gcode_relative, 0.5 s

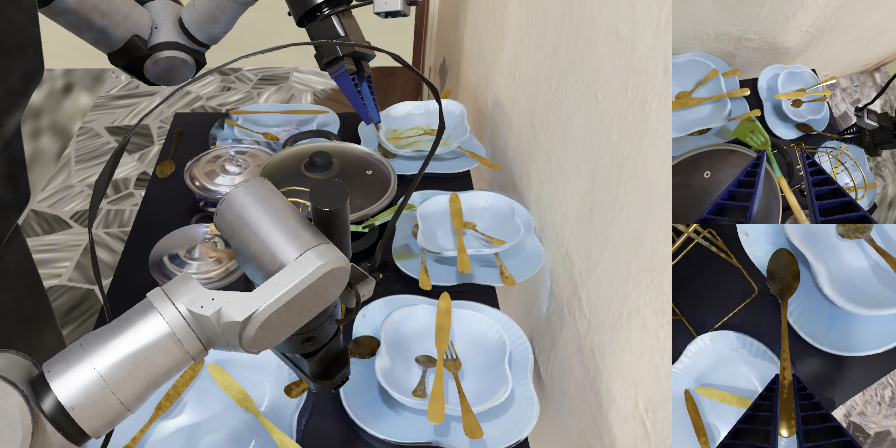R 390 -117 62, 9 31 -95, 72 -68 -15, 15. L 475 166 268, 44 -58 -68, -37 -81 45, 37. Camera 416 -605 692, 1 78 -62, 100 -1 0

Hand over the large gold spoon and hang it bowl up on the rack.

T1 G91 G1 X-8.1 Y-0.2 Z8.3 A0.0 B-0.7 C0.2 S0.0
T2 G91 G1 X0.0 Y0.0 Z0.0 A0.0 B0.0 C0.0 S35.8
